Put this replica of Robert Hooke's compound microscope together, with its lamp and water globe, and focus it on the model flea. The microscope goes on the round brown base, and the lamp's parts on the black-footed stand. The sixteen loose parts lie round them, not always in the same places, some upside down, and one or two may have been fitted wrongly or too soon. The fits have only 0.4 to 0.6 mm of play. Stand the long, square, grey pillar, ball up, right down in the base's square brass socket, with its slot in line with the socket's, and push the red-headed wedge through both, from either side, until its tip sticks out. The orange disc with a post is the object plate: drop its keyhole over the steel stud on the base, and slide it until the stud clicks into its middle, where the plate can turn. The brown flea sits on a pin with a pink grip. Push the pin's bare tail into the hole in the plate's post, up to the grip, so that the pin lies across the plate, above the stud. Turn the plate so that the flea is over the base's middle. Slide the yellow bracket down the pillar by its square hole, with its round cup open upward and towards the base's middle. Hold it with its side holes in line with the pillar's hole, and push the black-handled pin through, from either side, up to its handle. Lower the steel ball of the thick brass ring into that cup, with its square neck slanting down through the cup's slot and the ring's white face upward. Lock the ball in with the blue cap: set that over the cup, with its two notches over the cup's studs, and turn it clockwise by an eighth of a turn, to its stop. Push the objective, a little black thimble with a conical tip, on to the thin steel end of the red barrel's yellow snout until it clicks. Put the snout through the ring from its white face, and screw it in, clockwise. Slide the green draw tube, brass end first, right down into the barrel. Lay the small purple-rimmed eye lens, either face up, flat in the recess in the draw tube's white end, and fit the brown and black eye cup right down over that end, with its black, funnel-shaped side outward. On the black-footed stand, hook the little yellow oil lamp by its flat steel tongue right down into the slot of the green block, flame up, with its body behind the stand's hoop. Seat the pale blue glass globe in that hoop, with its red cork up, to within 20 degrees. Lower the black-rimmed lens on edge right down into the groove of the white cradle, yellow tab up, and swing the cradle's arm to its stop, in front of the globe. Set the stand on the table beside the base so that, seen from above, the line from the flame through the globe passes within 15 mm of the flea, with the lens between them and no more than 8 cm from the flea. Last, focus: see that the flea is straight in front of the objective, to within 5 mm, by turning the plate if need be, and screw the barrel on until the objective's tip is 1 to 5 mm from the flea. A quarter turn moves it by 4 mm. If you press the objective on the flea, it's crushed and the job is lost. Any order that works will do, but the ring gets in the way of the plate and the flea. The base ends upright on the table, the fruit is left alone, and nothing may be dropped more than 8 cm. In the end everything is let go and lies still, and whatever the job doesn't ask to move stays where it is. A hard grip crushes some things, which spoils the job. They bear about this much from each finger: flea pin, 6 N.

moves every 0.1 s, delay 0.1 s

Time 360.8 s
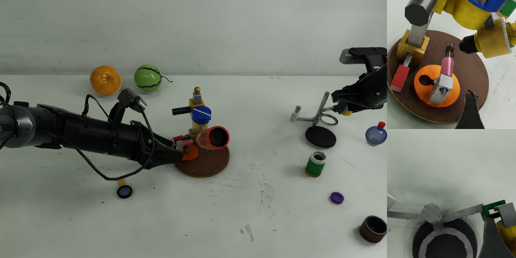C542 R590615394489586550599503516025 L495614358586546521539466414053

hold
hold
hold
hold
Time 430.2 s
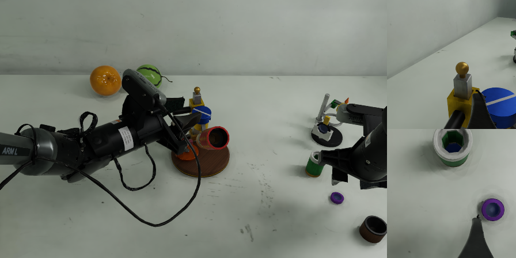C542 R574616342505594534598502479043 L502596368574515566565512425042

R497496491499504499500
R498496494
R498495497
R498495498
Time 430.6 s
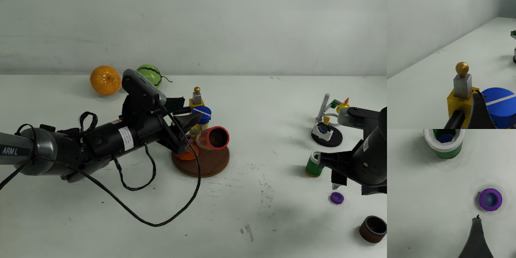C542 R574617340507595531597501474043 L502596368574515566565512425042

R498495498
R498495498
R498495499
R499497499
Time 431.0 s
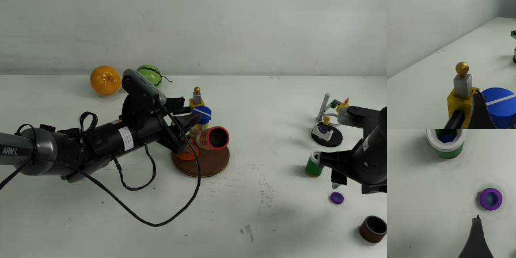C542 R573616340508594532597501475043 L502596368574515566565512425042

hold
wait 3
R501510503
R502519506
R503526510
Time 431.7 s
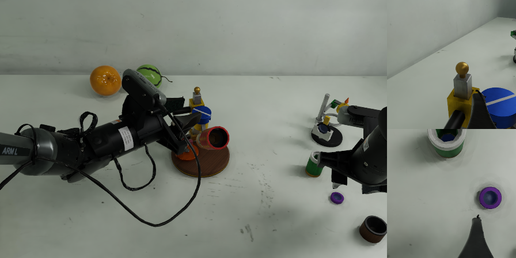C542 R573616340508594532597500475043 L502596368574515566565512425042

R503527512
R503522511
R503518509
R503516508
